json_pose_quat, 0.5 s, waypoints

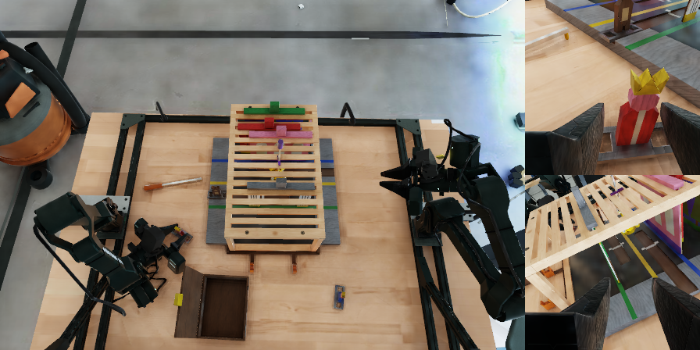R 72 -291 214, 18 91 -37, 90 -30 -31, 30. L -24 257 30, 68 -62 -40, -65 -76 8, 39. Camera -297 12 1047, 41 1 -91, 2 -100 0
{"right": {"position": [0.072, -0.291, 0.214], "rotation": [0.424, -0.718, -0.414, -0.366], "gripper": 0.030}, "left": {"position": [-0.024, 0.257, 0.030], "rotation": [0.219, 0.792, -0.268, 0.504], "gripper": 0.039}}

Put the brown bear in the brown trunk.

{"left": {"position": [-0.040, 0.273, 0.040], "rotation": [0.221, 0.791, -0.267, 0.504], "gripper": 0.040}}
